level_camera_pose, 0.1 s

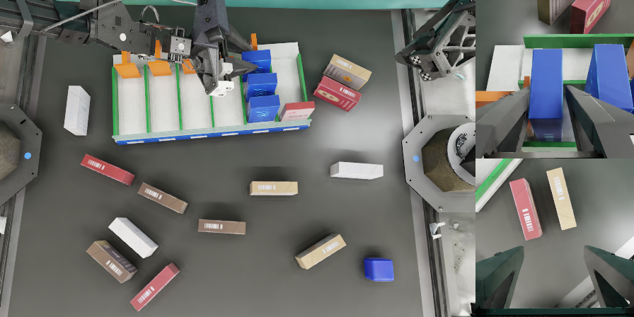R 295 461 288, -33 90 30, 67 0 74, 44. L 48 576 320, 88 46 11, 12 1 -99, 20. Camera 677, 4 98 21, 100 -4 0
R574615322467590530567500574044 L512644330588546511512501401020

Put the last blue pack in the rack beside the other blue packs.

R574615322467590530567500574043 L512644330588547511512502401033
